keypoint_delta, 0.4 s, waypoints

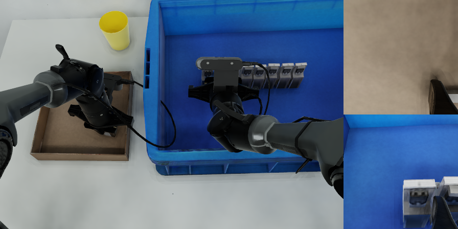R 74 635 408, 5 55 83, 100 0 -6, 26. L -195 699 315, -2 100 -3, 97 1 -23, 22. Camera 715, -6 89 45, 100 6 0

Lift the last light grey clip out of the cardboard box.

R501496492526497500475497503 L500500500491500502511500497
